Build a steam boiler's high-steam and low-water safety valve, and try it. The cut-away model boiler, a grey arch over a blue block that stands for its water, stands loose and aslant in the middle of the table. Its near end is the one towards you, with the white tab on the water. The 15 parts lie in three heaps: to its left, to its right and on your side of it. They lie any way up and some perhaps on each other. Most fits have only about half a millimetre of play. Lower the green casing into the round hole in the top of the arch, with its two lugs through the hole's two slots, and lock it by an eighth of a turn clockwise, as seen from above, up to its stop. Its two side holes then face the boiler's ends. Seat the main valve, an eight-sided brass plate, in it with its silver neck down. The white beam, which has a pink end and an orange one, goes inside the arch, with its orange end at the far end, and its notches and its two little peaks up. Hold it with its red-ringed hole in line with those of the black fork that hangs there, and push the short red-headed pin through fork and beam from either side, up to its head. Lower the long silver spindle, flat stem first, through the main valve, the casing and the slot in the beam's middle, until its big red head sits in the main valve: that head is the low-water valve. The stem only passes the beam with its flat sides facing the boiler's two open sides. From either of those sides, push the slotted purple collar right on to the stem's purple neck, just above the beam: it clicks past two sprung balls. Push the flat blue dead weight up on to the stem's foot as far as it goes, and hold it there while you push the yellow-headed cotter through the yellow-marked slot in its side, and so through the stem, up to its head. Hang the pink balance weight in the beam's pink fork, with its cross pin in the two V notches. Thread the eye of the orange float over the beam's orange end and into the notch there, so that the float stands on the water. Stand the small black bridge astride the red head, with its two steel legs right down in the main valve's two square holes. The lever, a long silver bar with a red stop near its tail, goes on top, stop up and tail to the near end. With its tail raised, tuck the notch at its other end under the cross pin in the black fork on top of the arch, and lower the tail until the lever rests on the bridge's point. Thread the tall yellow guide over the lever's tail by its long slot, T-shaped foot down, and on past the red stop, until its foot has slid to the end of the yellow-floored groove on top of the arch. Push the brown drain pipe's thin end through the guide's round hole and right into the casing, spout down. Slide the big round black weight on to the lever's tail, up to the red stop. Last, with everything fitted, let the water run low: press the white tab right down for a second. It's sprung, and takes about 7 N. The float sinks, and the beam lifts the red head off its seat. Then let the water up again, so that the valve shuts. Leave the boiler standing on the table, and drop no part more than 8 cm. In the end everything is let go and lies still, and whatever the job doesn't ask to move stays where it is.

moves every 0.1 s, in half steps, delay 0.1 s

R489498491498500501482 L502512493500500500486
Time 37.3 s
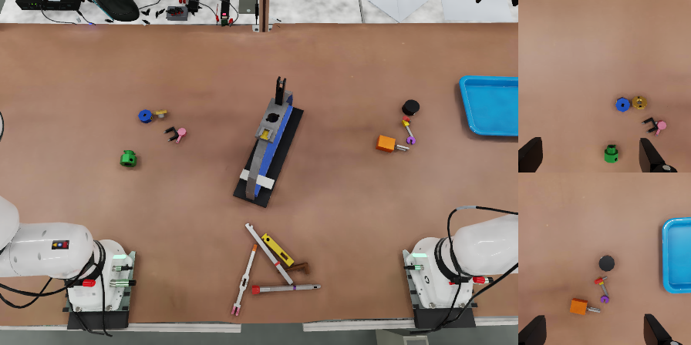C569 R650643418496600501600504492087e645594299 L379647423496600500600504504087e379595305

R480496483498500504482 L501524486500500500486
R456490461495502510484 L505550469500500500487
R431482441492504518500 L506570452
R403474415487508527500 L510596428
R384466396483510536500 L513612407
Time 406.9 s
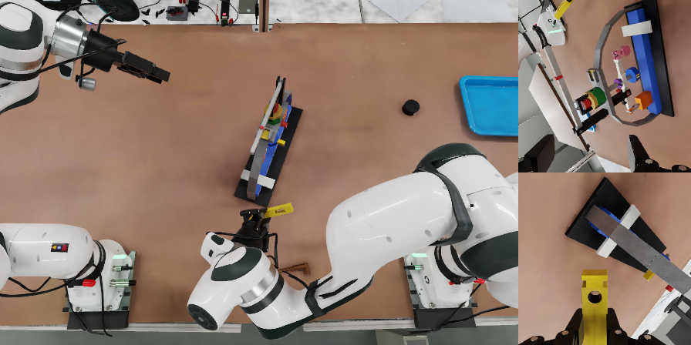C569 R507712300536560571457443570022e585615278 L447656371582556495452574548070e382588258

R454456553530464424490
R456454553530470421490
R456452553530474419490
R455448555530480419490
R455446555532484417490
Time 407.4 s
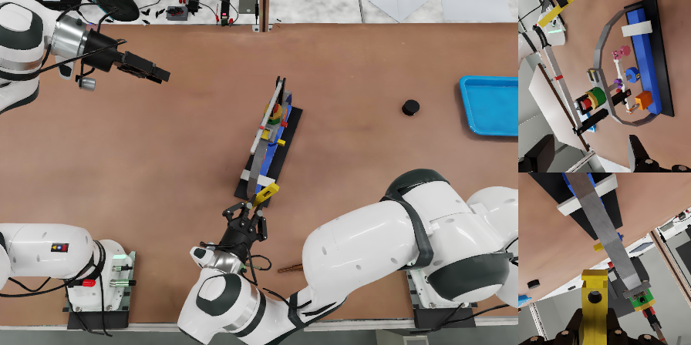C569 R502700308537527589420461545022e576625271 L447656371582556495452574548070e382588258

R456442559530490419490
R459440562528496423490
R476460571524500439490
R493480577519502455490
R501496568512502471490
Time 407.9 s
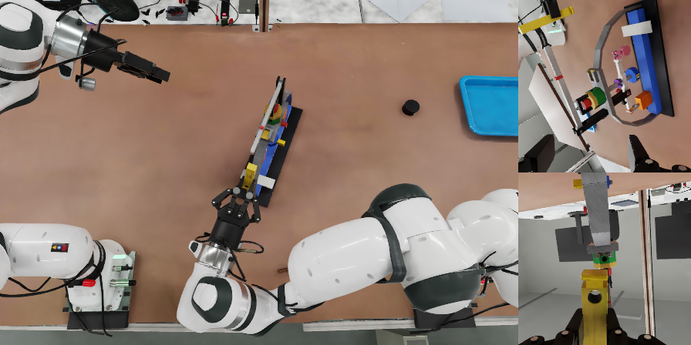C569 R497687317536495593407493535022e572633268 L447656371582556495452574548070e382588258

R504504557507500481490
R500508540504500486490
R496510530502498487490
R494508524504498489490
R494508521502496490490
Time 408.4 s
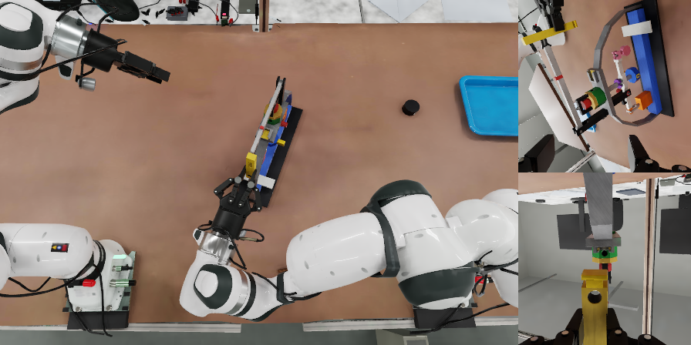C569 R498686323537490592407498537022e571634269 L447656371582556495452574548070e382588258

R494508521502496490490
R494508521502496490490
R494508518501498492490
R496510514
R495510507
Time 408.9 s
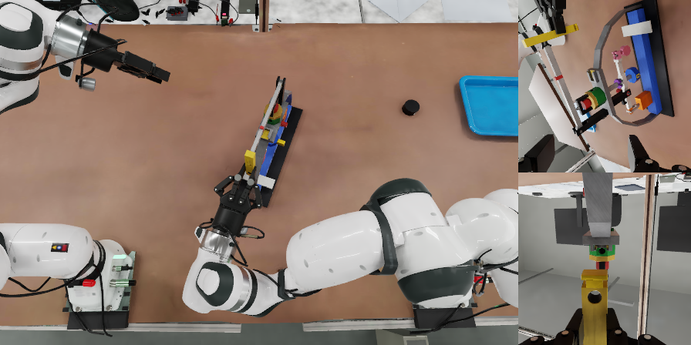C569 R498686325535487593407501536022e571634270 L447656371582556495452574548070e382588258

R494508500
R496506495
R496504495
R497502497
hold
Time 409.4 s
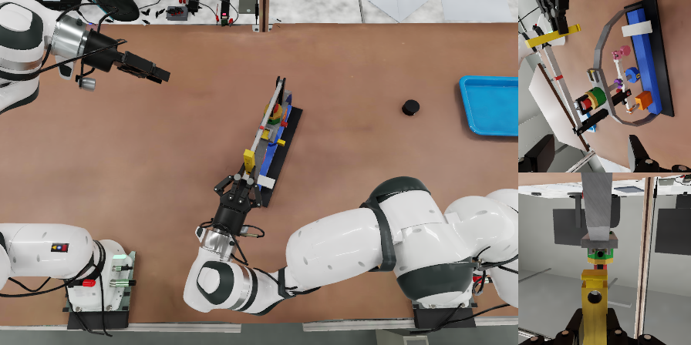C569 R498687326535488593406502535022e571634271 L447656371582557495452574548070e382588258

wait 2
R501500504
R502498509501502502490
R505498512
R506498513504500502490
R505498509
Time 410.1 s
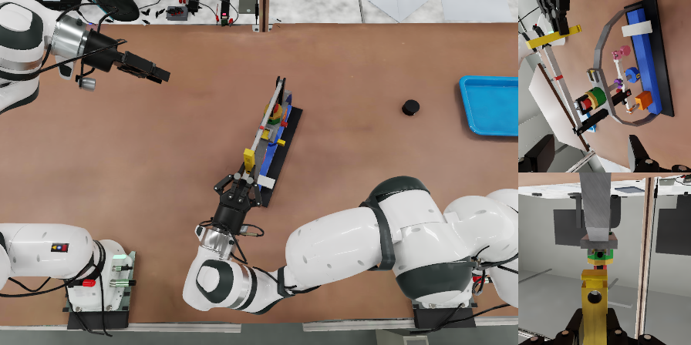C569 R498687326535488593407502536022e571634271 L447656371582557495452574548070e382588258

R504498505
R504500502
R504498502
R504498502
R504498502
R506498500
R504498499
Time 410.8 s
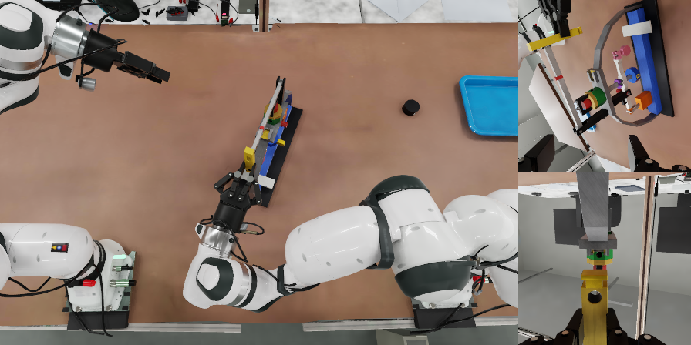C569 R498687327535487593407501536022e571634272 L447656371582556495452574548070e382588258

hold
R502496499
R500496497
R500494497
R500494497
R503494503
R507494508
R507494508
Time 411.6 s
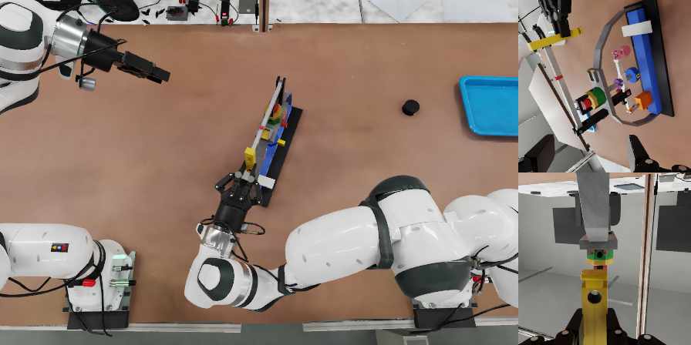C569 R498687328535487593407501536022e571634272 L447656371582556495452574548070e382588258

R505496506
R504498505
R501500504
hold
R501502504
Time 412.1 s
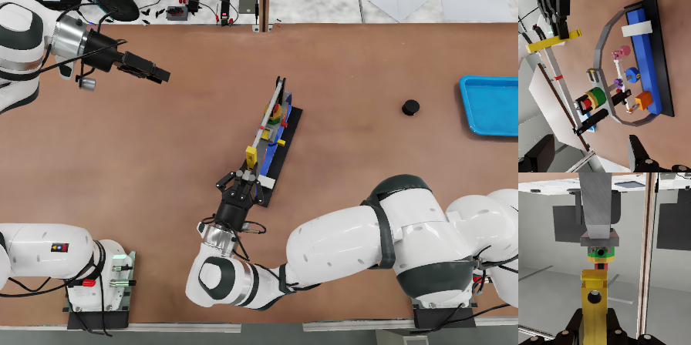C569 R499686328535486593407501536022e571633272 L447656371582556495452574547070e382588258

R501502504
R501502504
R501504502
R501504502
hold
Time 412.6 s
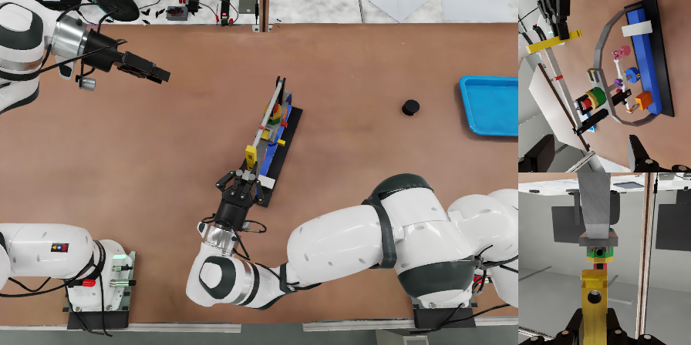C569 R499686328535486593406501535022e572633272 L447656371582556495452574547070e382588258

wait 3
R503502503
R505502509
R506502513
R507502515
R507500518
R507498515
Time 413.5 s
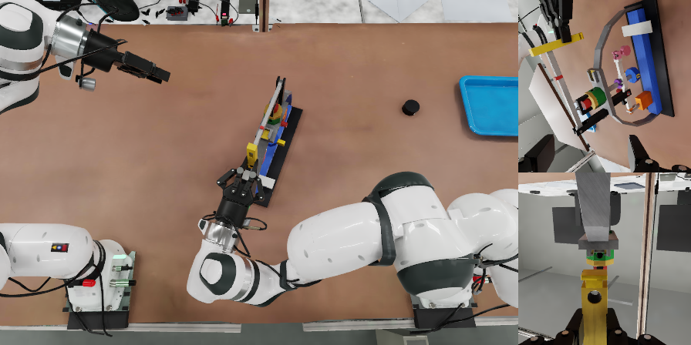C569 R500687330535487593407501536022e572632273 L447656371582556495452574547070e382588258

R507496515
R507496515
R506496513
R506496516
R506496516
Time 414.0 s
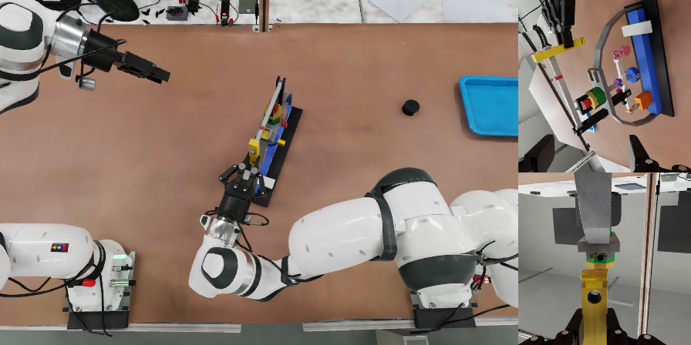C569 R501687333535487593407501536022e572631275 L447656371582556495452574547070e382588258

R506496516
R506496516
R504496517
R503494516
R504494517
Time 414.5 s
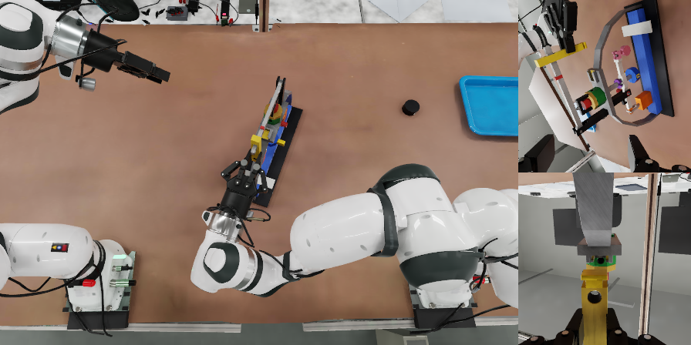C569 R502687336536488593407501536022e573630276 L447656371582556495452574547070e382588258

R504494517
R504494517
R503492519
R504492520
R502492517
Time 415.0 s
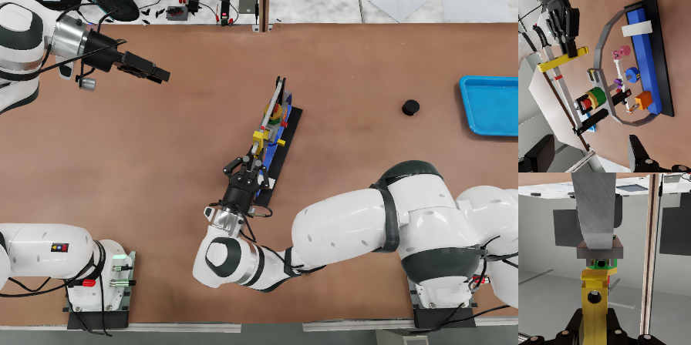C569 R503688339536488593407501536022e574629277 L447656371582556495452574547070e382588258

R503492519
R503492519
R502492517
R501490520
R501490520
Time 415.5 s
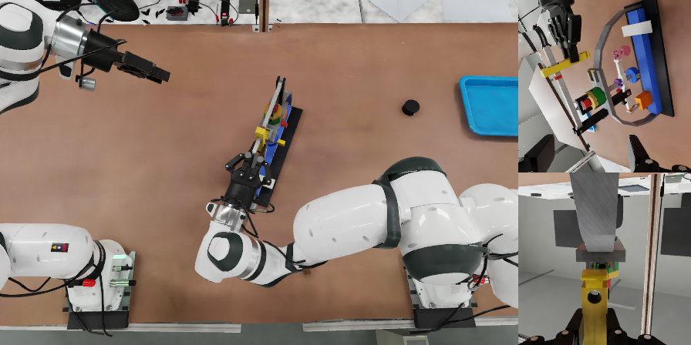C569 R505688342536488592407501537022e574628278 L447656371582556495452574547070e382588258

R500490518
R499490520
R500490521
R500490521
R500490521
